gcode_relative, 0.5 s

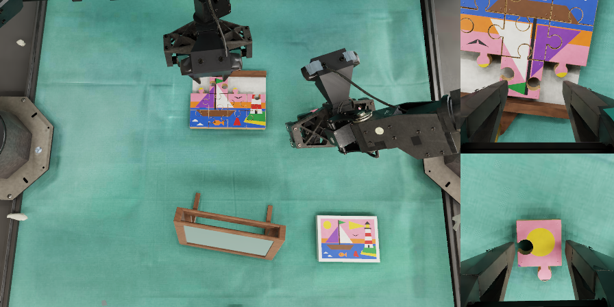R 63 -157 22, 37 13 -92, 33 -94 0, 39. L 138 50 48, -35 -2 -94, -14 99 3, 42. Camera -133 8 664, 19 1 -98, 1 -100 0

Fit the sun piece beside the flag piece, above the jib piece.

T1 G91 G1 X0.5 Y2.4 Z15.9 A0.5 B0.0 C0.0 S25.0
T2 G91 G1 X-21.3 Y42.4 Z12.7 A1.8 B-3.6 C18.9 S46.7
